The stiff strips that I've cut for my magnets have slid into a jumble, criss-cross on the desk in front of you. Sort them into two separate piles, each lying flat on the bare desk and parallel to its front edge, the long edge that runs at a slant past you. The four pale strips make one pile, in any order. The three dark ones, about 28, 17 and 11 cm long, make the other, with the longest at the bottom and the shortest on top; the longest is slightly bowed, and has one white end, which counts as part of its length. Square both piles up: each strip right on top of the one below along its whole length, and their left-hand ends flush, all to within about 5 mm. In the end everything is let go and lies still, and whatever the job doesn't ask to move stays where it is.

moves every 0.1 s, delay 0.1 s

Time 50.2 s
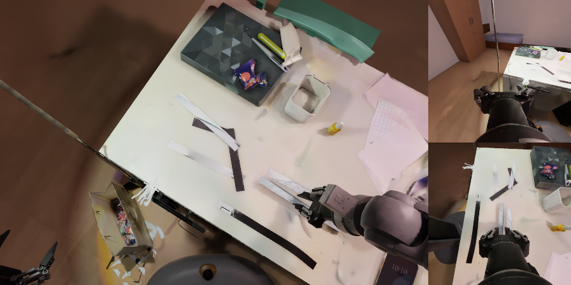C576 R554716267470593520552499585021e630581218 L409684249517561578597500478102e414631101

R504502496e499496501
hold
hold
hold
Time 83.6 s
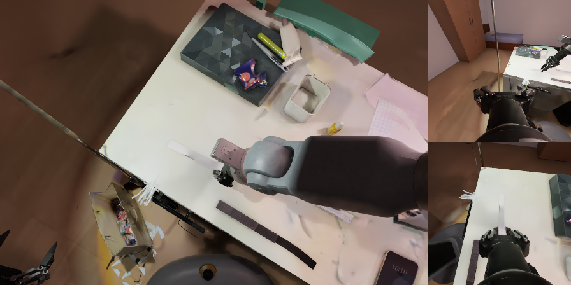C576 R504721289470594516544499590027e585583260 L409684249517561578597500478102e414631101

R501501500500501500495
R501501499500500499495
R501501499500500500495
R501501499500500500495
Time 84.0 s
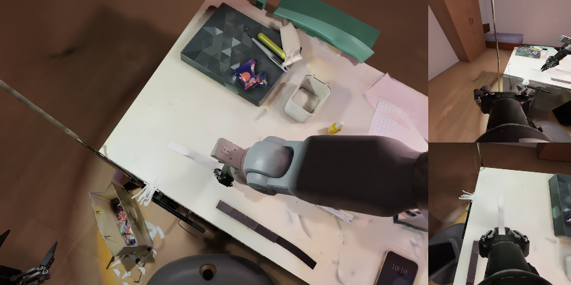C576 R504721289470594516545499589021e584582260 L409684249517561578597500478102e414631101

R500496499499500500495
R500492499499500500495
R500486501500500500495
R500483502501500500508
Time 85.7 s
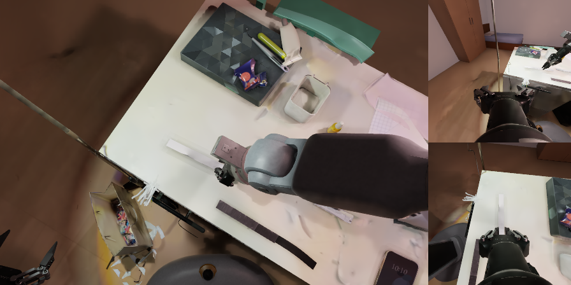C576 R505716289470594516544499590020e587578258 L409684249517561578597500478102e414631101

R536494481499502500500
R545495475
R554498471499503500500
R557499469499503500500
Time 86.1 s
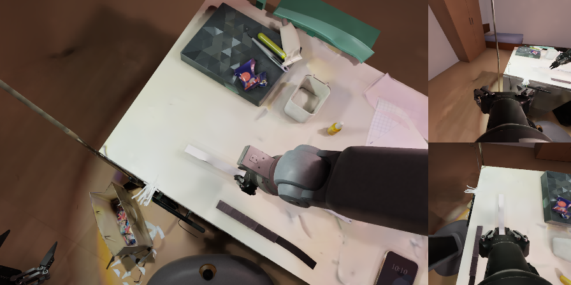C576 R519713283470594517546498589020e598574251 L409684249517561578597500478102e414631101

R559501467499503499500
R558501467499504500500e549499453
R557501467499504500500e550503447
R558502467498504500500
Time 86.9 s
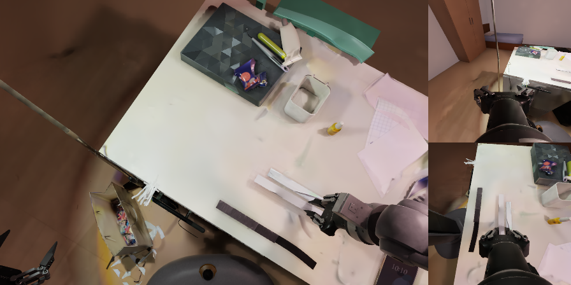C576 R561715262472594519551498586020e628572219 L409684249517561578597500478102e414631101

R510505495e508507487
R504503497
hold
R501501498
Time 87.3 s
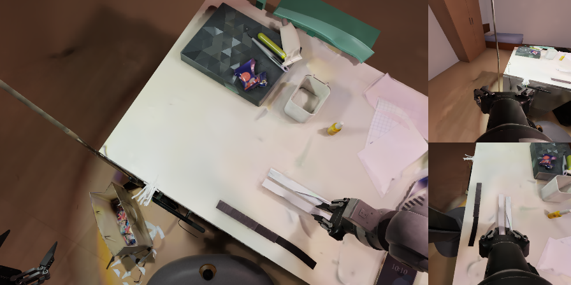C576 R565716260472594519552498585020e630573214 L409684249517561578597500478102e414631101

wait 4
R503502503
R505504508
R507504514
R509504517
R508504516
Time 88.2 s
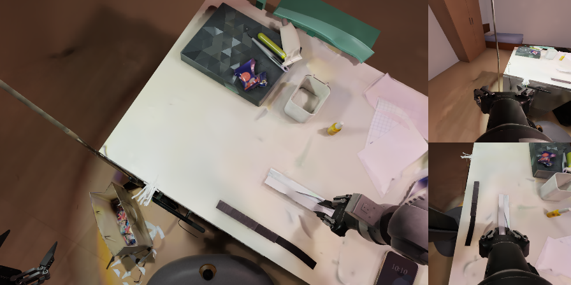C576 R567718263472594518552499585020e630574216 L409684249517561578597500478102e414631101

R507504513
R503504507
R501504504
R498502501
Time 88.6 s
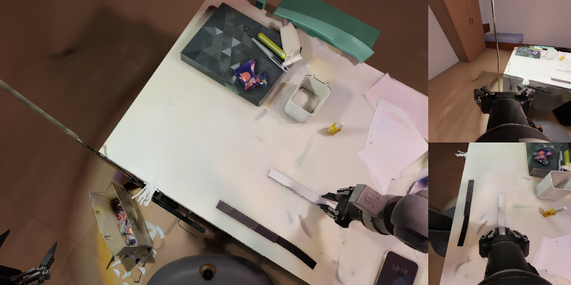C576 R570720267472594518552499585020e629574218 L409684249517561578597500478102e414631101

R498500502
R499499502
hold
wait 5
R500500500500500500514
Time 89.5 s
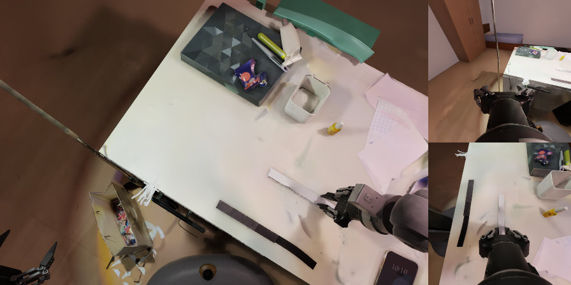C576 R569720267472594518552499585020e629575219 L409684249517561578597500478102e414631101

R500500500500500500511
R500499500500500500508
R500498500
R501487498
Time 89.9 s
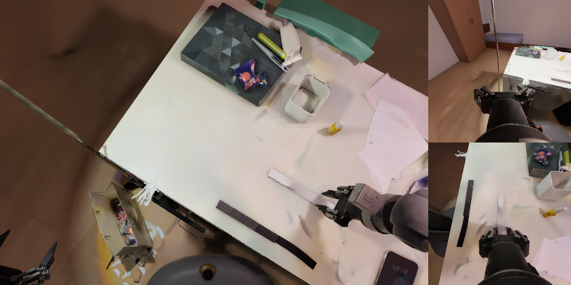C576 R569720268472594519552498585031e629574219 L409684249517561578597500478102e414631101

R502476496
R508463493
R514454489
R516460488e515492444
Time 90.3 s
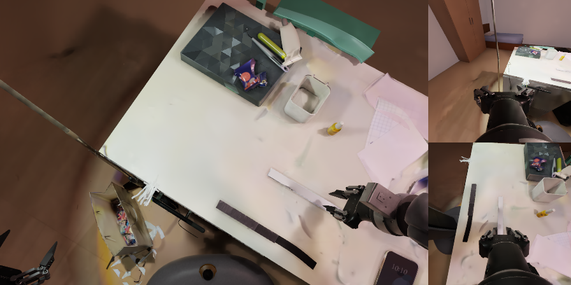C576 R572708266473594518551499586031e632569209 L409684249517561578597500478102e414631101

R514468490e507488459
R507484493
R502495497
R499501497
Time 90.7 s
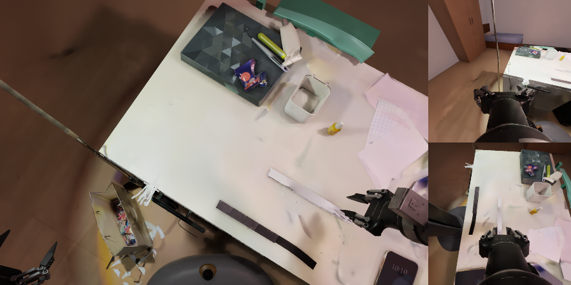C576 R577698264472594519552498585031e634565195 L409684249517561578597500478102e414631101

R499501497
R499501497
R499501497
R499501498
hold
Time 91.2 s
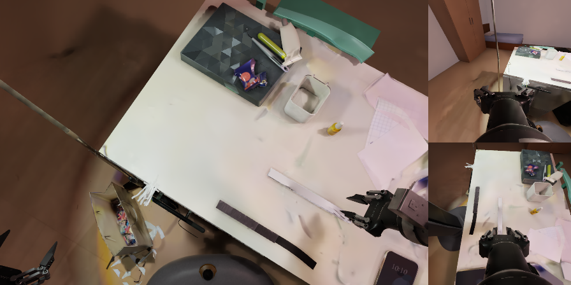C576 R577698263472594519552498585031e634565195 L409684249517561578597500478102e414631101

hold
hold
hold
hold
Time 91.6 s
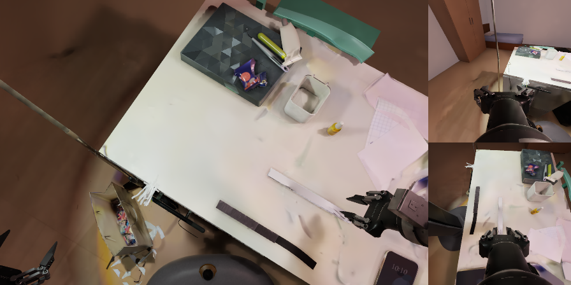C576 R577698263472594519552499585031e634565195 L409684249517561578597500478102e414631101

hold
hold
hold
hold
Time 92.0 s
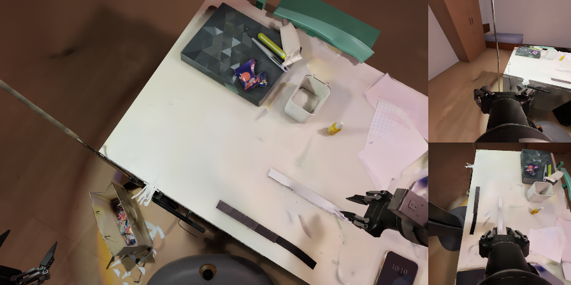C576 R576698263472594519552499585031e634565195 L409684249517561578597500478102e414631101

hold
hold
hold
hold
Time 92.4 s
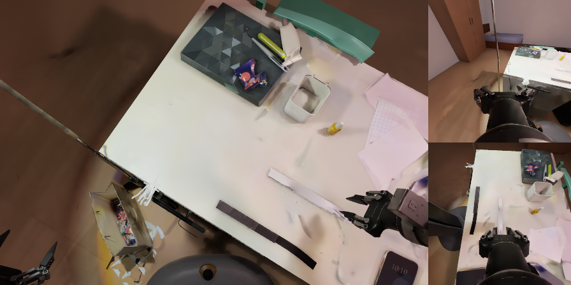C576 R576698263472594519552499585031e634565195 L409684249517561578597500478102e414631101

done
